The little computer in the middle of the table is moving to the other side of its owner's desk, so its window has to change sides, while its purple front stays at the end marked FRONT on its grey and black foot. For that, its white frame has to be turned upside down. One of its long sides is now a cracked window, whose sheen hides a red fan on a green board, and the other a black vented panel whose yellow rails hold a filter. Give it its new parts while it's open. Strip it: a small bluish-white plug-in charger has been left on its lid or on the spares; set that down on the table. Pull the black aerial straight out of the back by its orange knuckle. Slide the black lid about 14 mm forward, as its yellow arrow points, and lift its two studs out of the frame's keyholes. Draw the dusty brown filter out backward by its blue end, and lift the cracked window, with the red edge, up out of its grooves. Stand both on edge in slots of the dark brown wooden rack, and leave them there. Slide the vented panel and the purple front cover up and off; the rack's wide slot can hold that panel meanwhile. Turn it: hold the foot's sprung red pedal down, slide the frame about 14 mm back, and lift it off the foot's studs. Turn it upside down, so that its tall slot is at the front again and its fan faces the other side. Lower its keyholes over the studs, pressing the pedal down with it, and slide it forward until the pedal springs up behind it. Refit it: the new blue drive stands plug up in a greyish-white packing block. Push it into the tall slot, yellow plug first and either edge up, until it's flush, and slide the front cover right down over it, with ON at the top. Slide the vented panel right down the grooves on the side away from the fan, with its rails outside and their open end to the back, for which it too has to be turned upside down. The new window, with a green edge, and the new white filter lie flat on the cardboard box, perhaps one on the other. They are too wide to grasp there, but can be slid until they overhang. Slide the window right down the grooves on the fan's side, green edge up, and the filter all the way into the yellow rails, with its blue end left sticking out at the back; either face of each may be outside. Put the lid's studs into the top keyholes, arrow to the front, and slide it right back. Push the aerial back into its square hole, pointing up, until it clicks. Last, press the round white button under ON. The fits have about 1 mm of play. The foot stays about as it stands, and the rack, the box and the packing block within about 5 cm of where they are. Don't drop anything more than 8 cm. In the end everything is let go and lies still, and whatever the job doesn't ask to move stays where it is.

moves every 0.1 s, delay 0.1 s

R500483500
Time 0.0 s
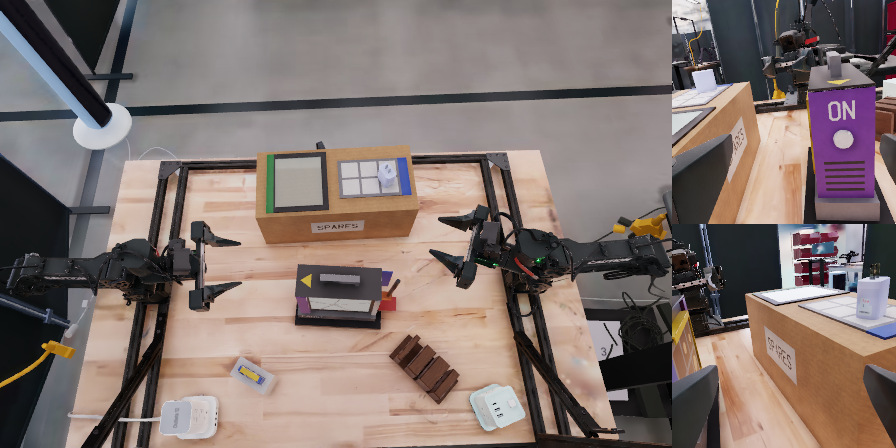C566 R551714341406505535535508593080 L446711324600499508508512401080

R500466500
R500452500
R500446500
R500445500500500500492
R500449500500500500492
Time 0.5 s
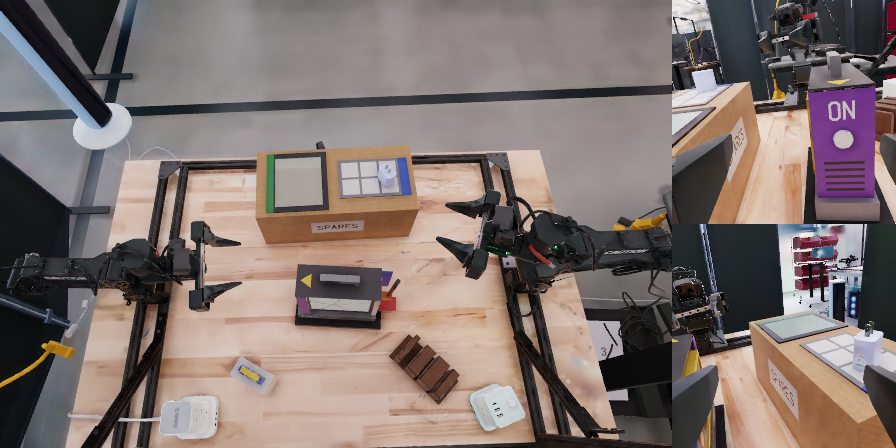C566 R551694341406505535535508593079 L446711324600499507508512401080

R500472500500500500494
R500491500
R500502500
hold
hold
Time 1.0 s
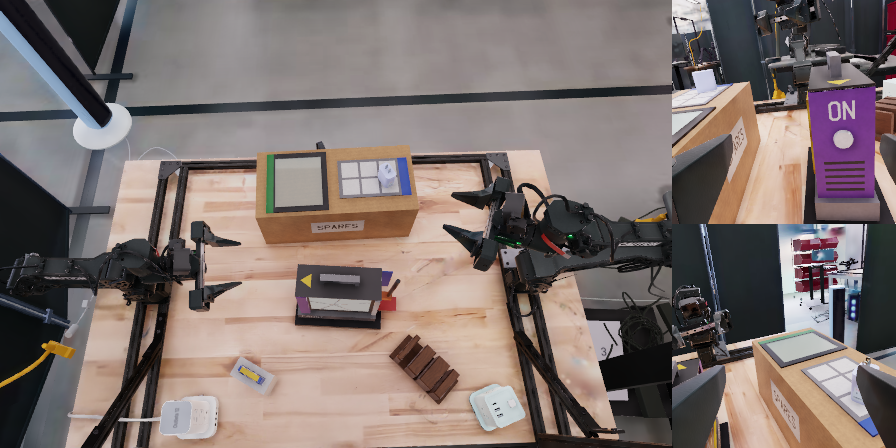C566 R551684341406505534535508593072 L446711324600499508508512401080

hold
hold
R499501501500501499500
R496502504498502496500
R492502509496504493500
R489502513494507491500
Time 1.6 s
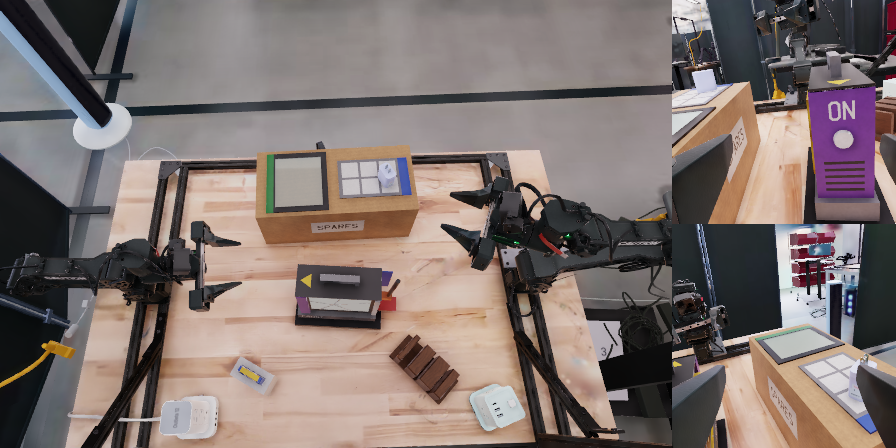C566 R550685342407509537537508592072 L446711324600499508508512401080

R485505516493509488500
R483507520492510486500
R481510525490512484500
R480513528489514483500
R480517529489515484500
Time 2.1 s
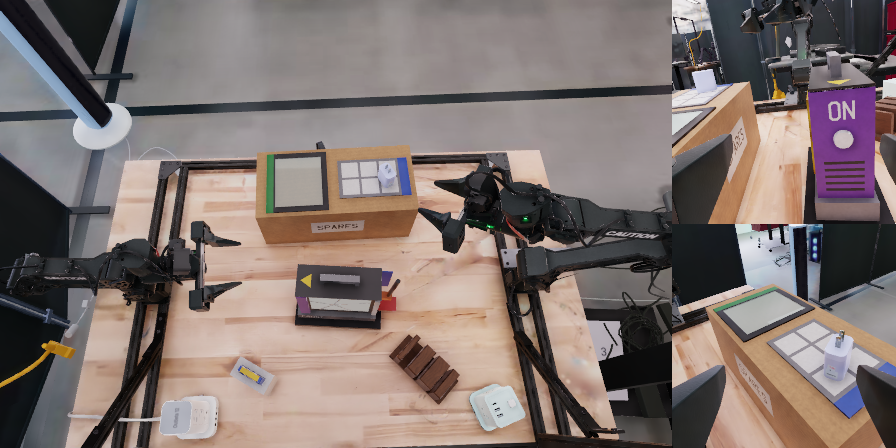C566 R542688351420536549555509583072 L446711324600499508508512401080

R482520531489515484500
R484521531490515485500
R487522530491515486500
R489522527491514488500
R492519523493511491500
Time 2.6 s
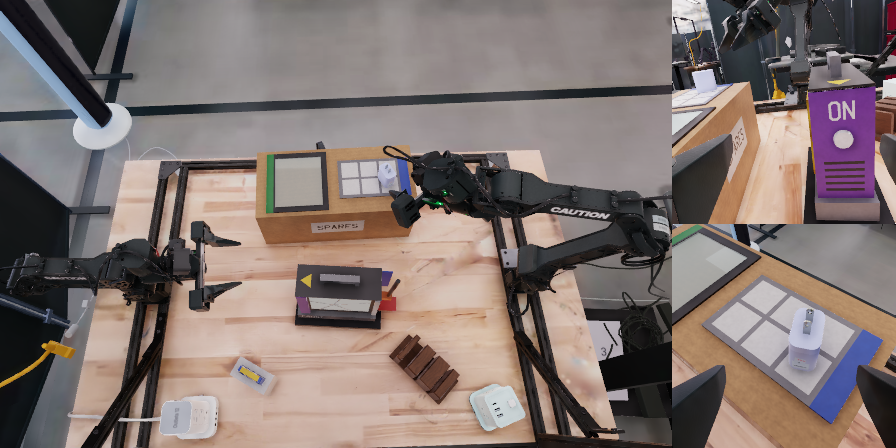C566 R533700366449564557576504564072 L446711324600499508508512401080

R495514518495508493500
R497509511497505496500
R499503504499502498500
hold
hold
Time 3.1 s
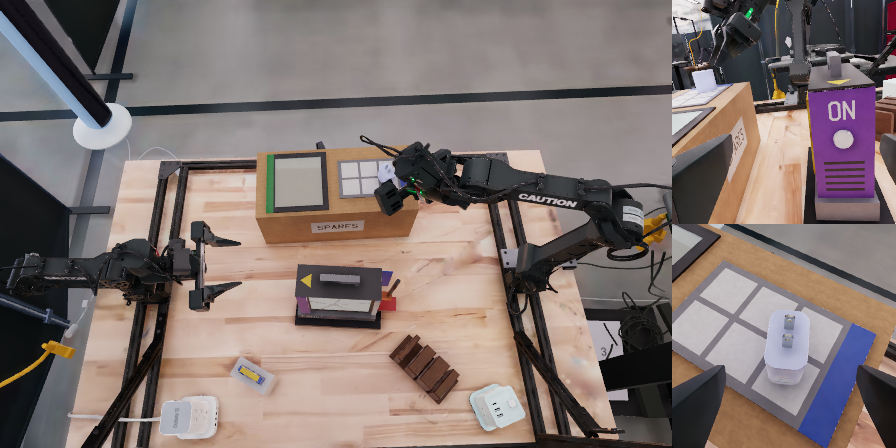C566 R531705372461572558583500556072 L446711324600499508508512401080

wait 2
R497504503500502500500
R495507507500504500500
R493508508500505501500
R493509508500504501500
R494509509500503500500
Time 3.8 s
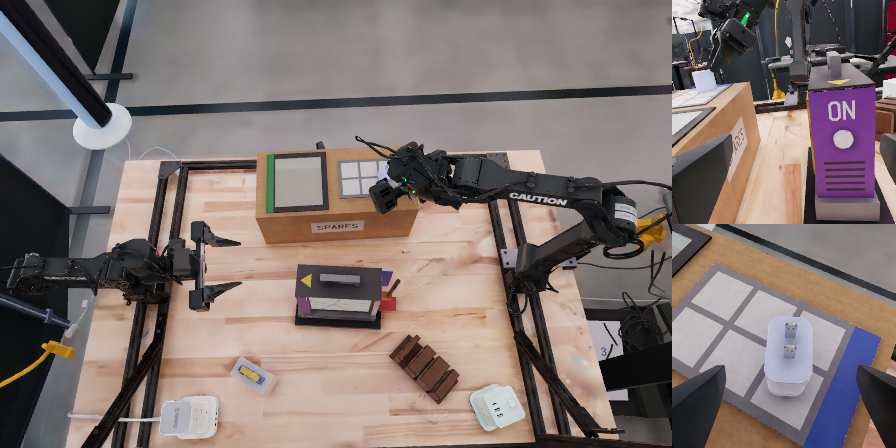C566 R529708375464572560586500552072 L446711324600499508508512401080

R495509509
R495509508
R495509508
R497506505
R499502501
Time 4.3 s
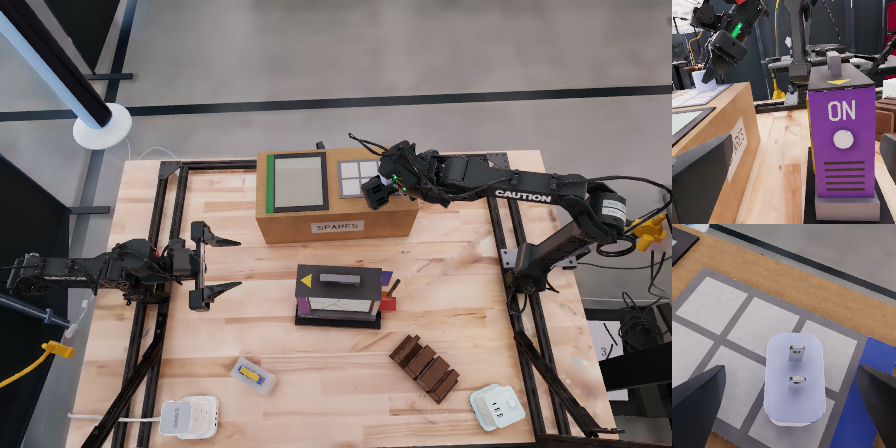C566 R526712379465572560587500550072 L446711324600499508508512401080

R500500499500501501460
R500500499500500500460
R500500500500500500460
R499499500500500500460
R500500500500500500472
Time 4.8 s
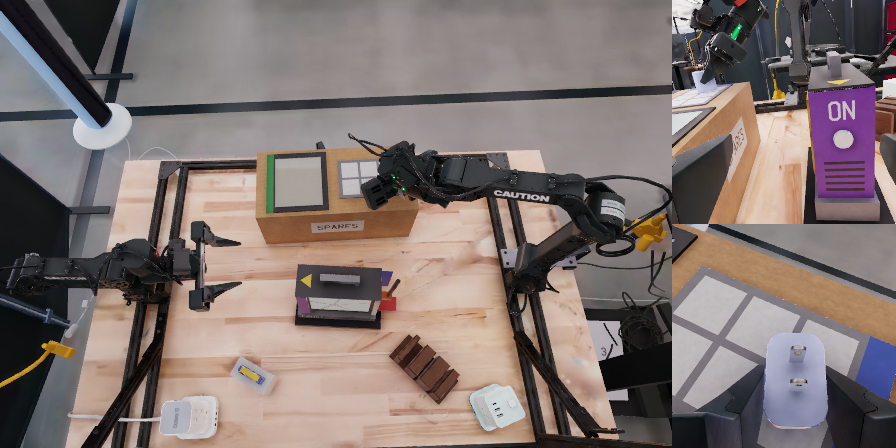C566 R526713379466572560587500549028 L446711324600499508508512401080

R500499500500500500473
R500501500500500500473
R500500500500500500473
R502487498
R504474495500499500490
R506476492500498501490
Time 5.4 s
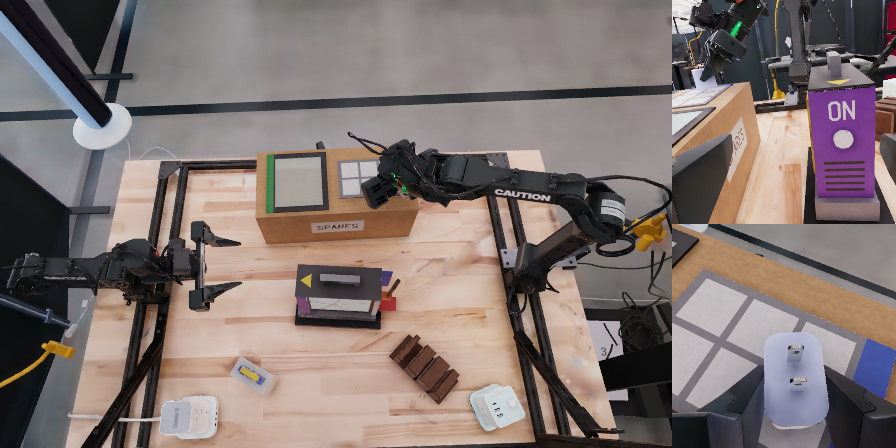C566 R527710378466572560587500550027 L446711324600499508508512401080

R508485491500497500490
R508491490500496500490
R508493490500496500490
R507495489500496500490
R507497489500495500490
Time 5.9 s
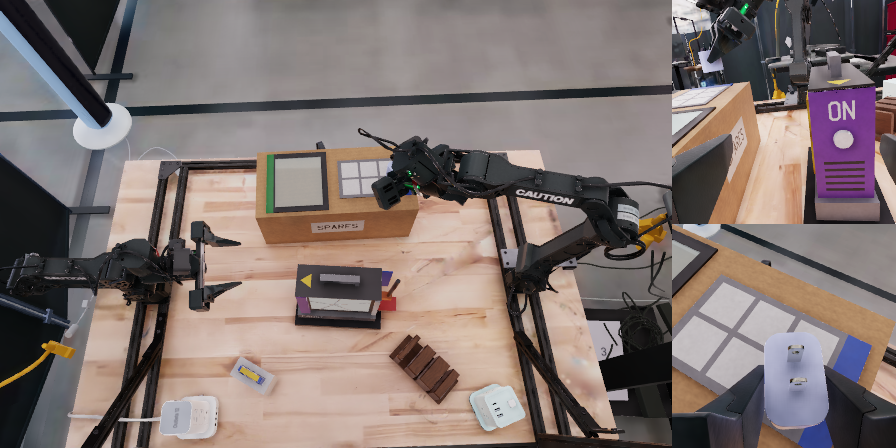C566 R530703374462572558584501554027 L446711324600499508508512401080

R507498488501494500490
R507499487500494500490
R506499486500493500490
R506499489500494500490
R506501488500494499490
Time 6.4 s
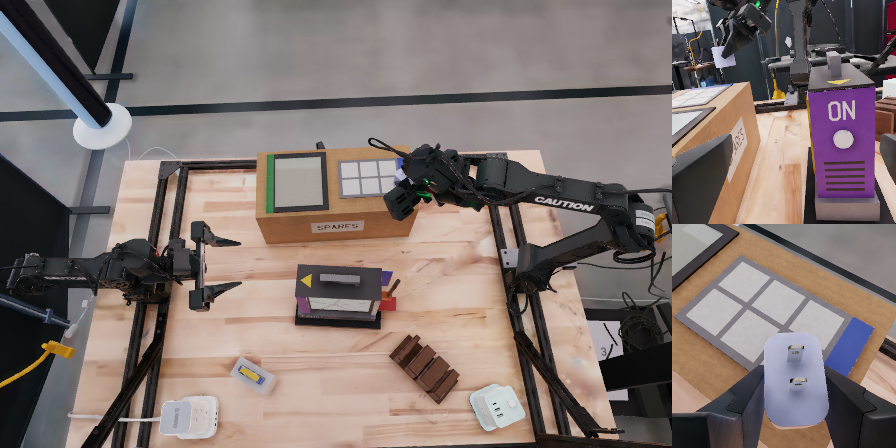C566 R534702368456572554578501563027 L446711324600499508508512401080

R506502487500493500490
R506503486500492500490
R506502489500494500490
R506503489500494500490
R505505488500493500490
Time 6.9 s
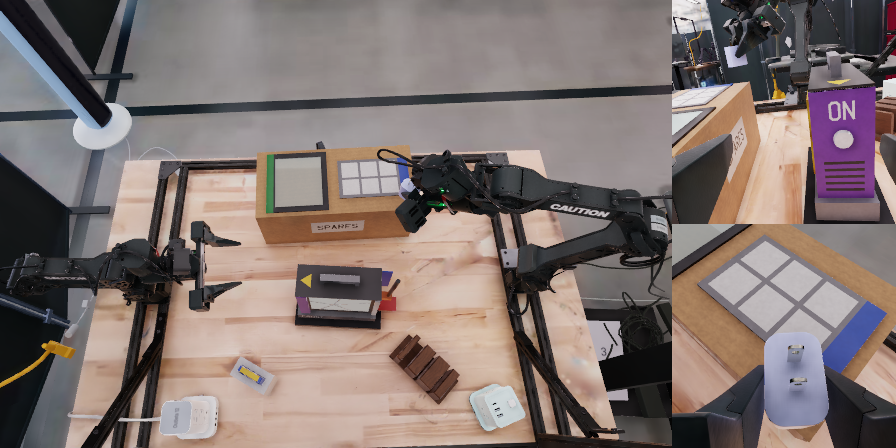C566 R537703362450572549570501571027 L446711324600499508508512401080

R505507487500492499490
R504505488500493500490
R505506490501493500490
R505508489501492500490
R505510489500492500490
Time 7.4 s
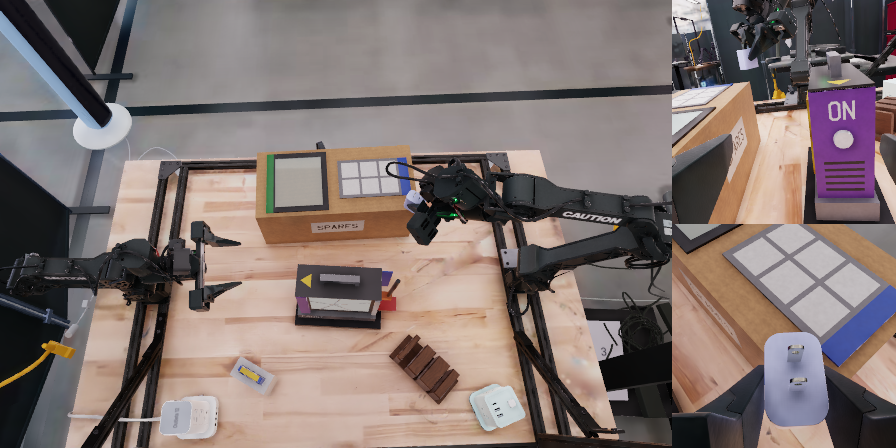C566 R540706355444572542560500580027 L446711324600499508508512401080

R504508490500493500490
R503508491500494500490
R503509491500494500490
R504511490500493500490
R503510491500493500490
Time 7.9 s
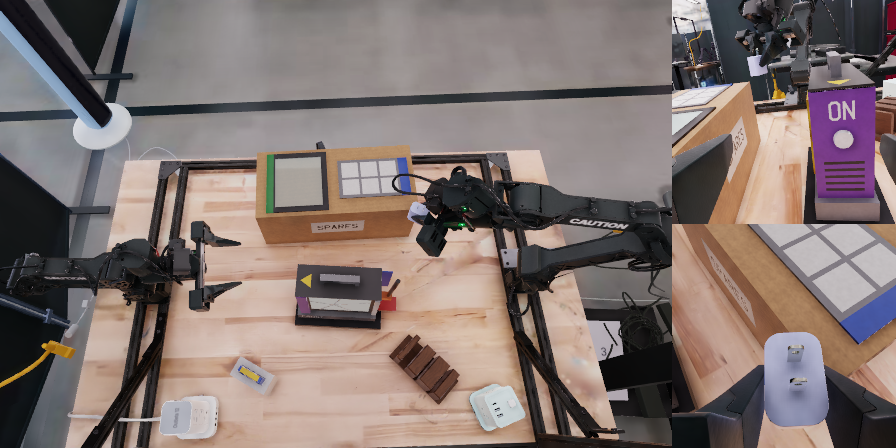C566 R542710351440572536552500586027 L446711324600499508508512401080

R502510492500494500490
R502511493500495500490
R503513493500494500490
R502511493500494500490
R501512494500495500490
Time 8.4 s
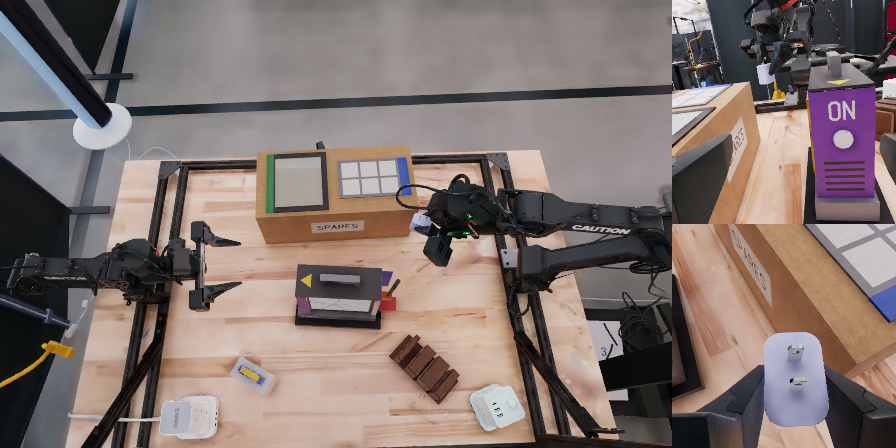C566 R544717347437572528541501591027 L446711324600499508508512401080

R501513495500496500490
R502514494500495500490
R501511495500496500490
R500512496500496500490
R500513496500496500490
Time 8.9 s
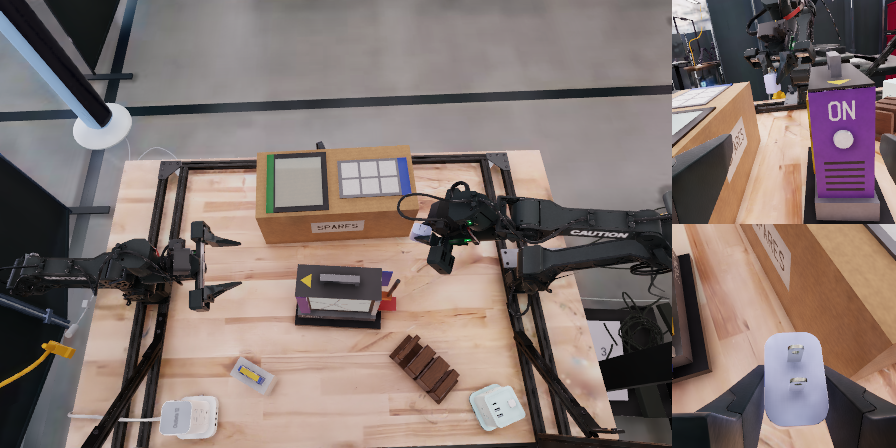C566 R544722345435572524535501594027 L446711324600499508508512401080

R500514496501496500490
R500513497
R499513497500498500490
R499514498500497500490
R499515498
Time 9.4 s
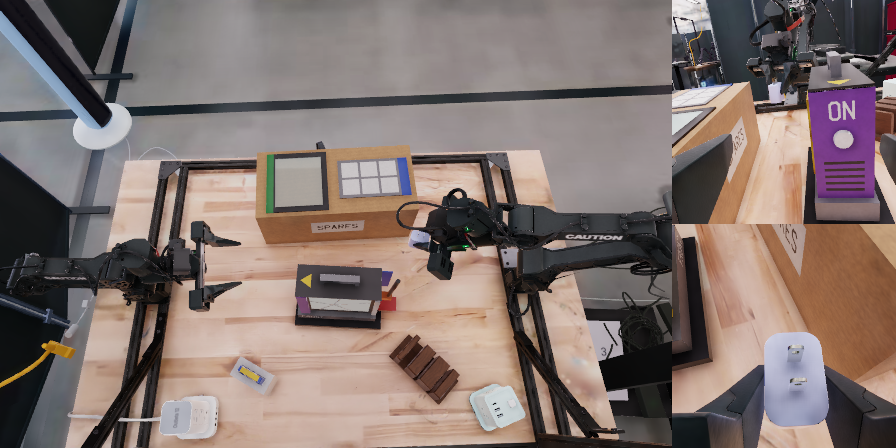C566 R544729343434572521531500595027 L446711324600499508508512401080

R499515498500498500490
R498515497500497500490
R499512498
R499512499
R498513500500499500490
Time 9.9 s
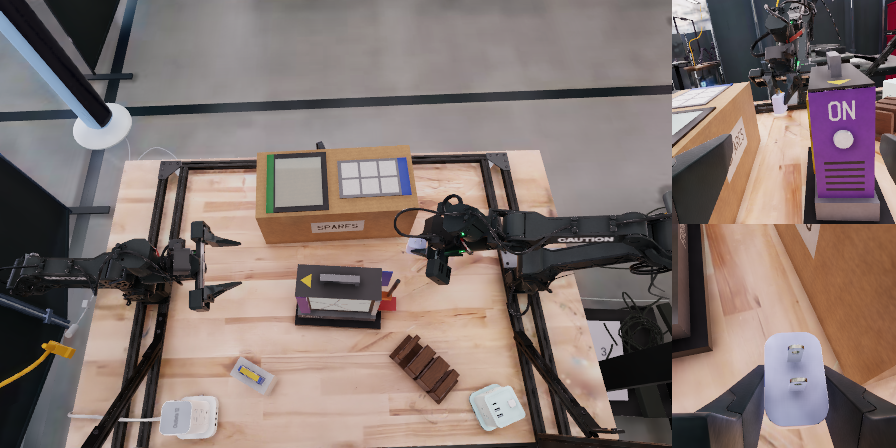C566 R544735342433572518527501596027 L446711324600499508508512401080

R497515499
R498515499500498500490
R498514499
R498513499
R498512499
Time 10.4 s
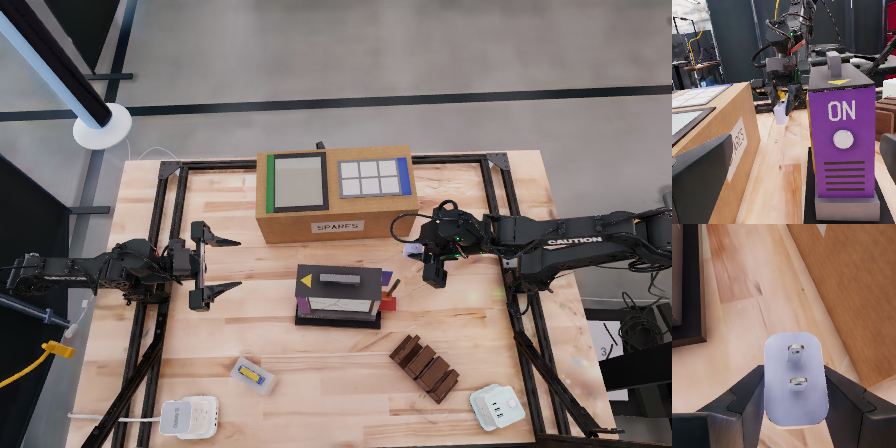C566 R543743342433572516524501597027 L446711324600499508508512401080

R498510499500499500490
R499508500
R499507500
R499507500500499500490
R499507499
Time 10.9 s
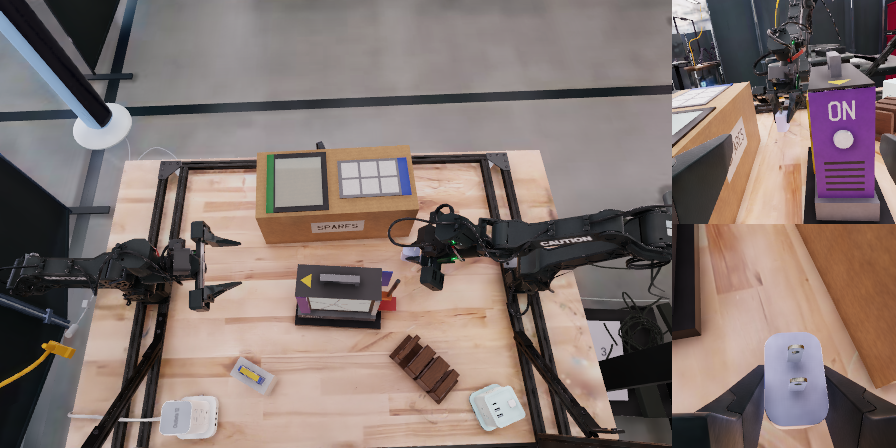C566 R542747341433572516524501597027 L446711324600499508508512401080

R499506499
R499506500
R500505501
R500505500
R500505500
